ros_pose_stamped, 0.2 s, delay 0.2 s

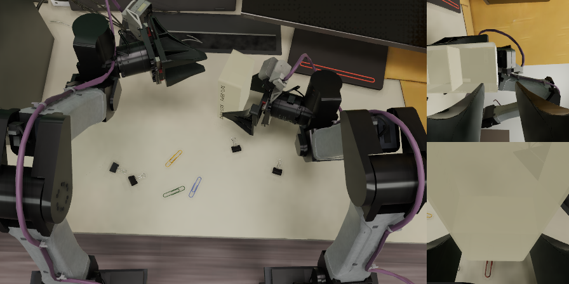R 386 -60 71, 39 91 -11, 92 -39 -1, 78. L 403 17 193, 31 -95 -6, 0 -6 100, 39. Camera 2 11 818, 35 -3 -93, -2 -100 3
right_pose: {position: {x: 0.3857, y: -0.0604, z: 0.0707}, orientation: {x: -0.623, y: -0.406, z: -0.556, w: 0.371}}
right_gripper: {position: 0.0779}
left_pose: {position: {x: 0.4034, y: 0.0167, z: 0.1925}, orientation: {x: 0.720, y: 0.107, z: 0.116, w: 0.676}}
left_gripper: {position: 0.0389}

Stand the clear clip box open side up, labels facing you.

right_pose: {position: {x: 0.3867, y: -0.0592, z: 0.0747}, orientation: {x: -0.620, y: -0.408, z: -0.557, w: 0.373}}
right_gripper: {position: 0.0658}
left_pose: {position: {x: 0.4034, y: 0.0118, z: 0.1919}, orientation: {x: 0.720, y: 0.105, z: 0.118, w: 0.676}}
left_gripper: {position: 0.0383}
